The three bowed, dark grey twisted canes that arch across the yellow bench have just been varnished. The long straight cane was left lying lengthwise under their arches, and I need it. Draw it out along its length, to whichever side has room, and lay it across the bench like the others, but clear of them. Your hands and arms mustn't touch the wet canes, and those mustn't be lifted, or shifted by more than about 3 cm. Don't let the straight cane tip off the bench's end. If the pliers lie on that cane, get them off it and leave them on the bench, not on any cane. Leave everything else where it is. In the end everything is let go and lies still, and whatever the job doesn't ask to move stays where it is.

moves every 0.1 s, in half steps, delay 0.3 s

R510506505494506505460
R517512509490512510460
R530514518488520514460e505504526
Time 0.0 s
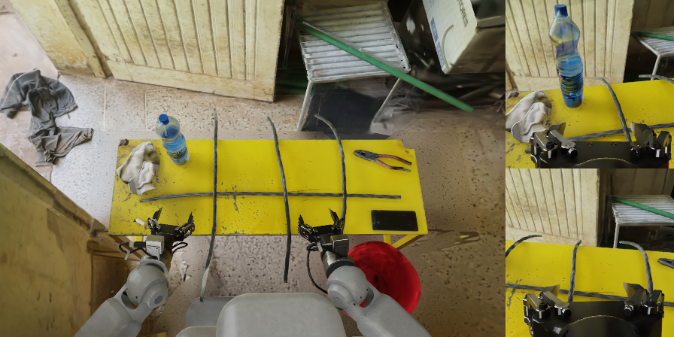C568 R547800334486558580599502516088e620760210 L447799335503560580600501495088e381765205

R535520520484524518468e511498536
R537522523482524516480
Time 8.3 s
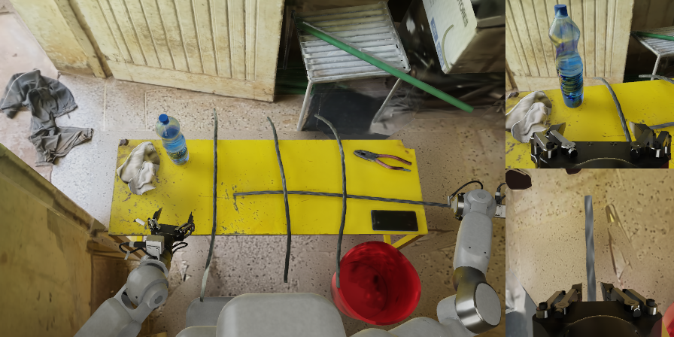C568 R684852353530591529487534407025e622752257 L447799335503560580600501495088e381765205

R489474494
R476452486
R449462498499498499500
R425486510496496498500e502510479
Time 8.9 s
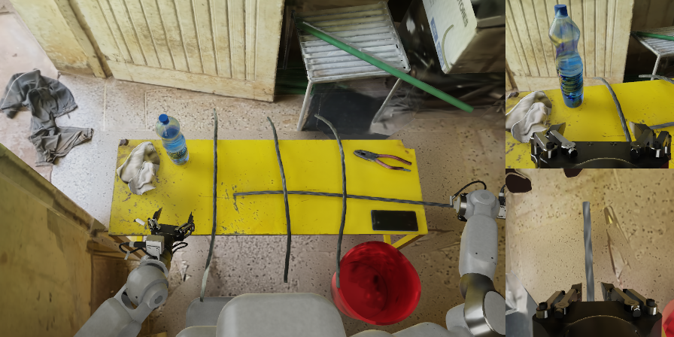C568 R682846351531591529485535407026e625749252 L447799335503560580600501495088e381765205

R422498513496498501500
R417500514496498501500
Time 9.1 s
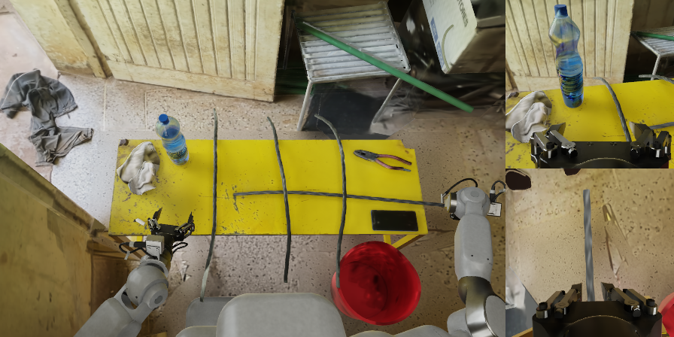C568 R675845352531591527486533407026e625749250 L447799335503560580600501495088e381765205

R447504508
R450502508496496501500
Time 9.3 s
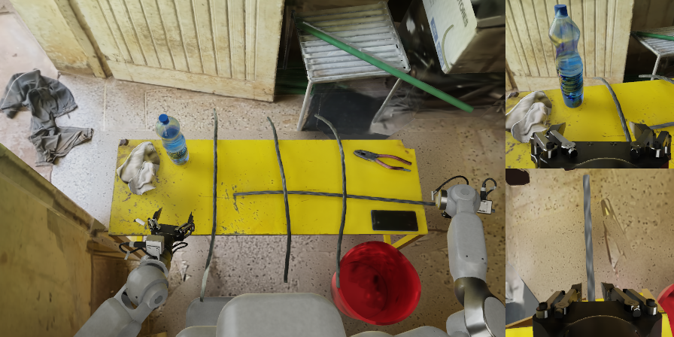C568 R668844353531591526486532406026e625750249 L447799335503560580600501495088e381765205

R440500506
R417500514496498501500
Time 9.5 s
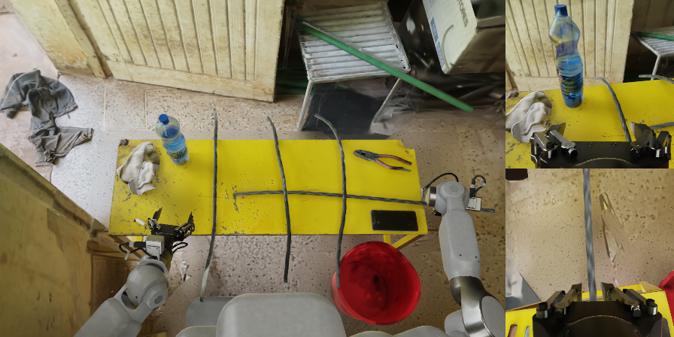C568 R661844354530592525486531406026e624751250 L447799335503560580600501495088e381765205

R447502508
R449500509
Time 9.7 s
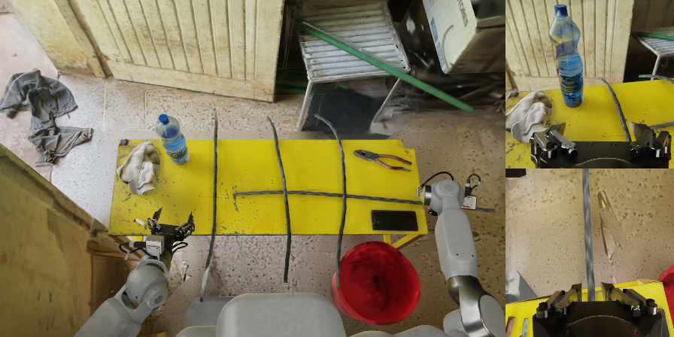C568 R657844354530592524486529405026e624752250 L447799335503560580600501495088e381765205

R440500506497498500500
R417502511496496501500e480526516
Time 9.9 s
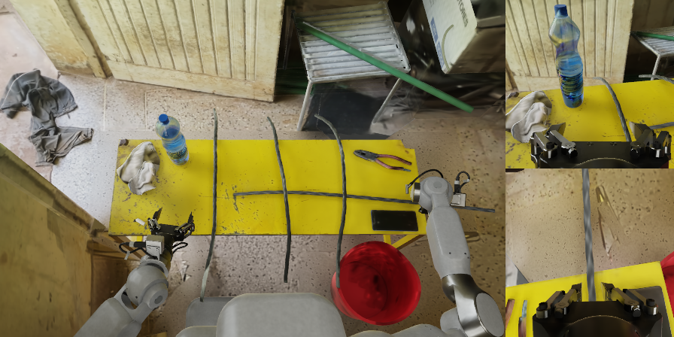C568 R649844355530593523486528405026e623753251 L447799335503560580600501495088e381765205

R449500509e484518512
R449498509499500501500
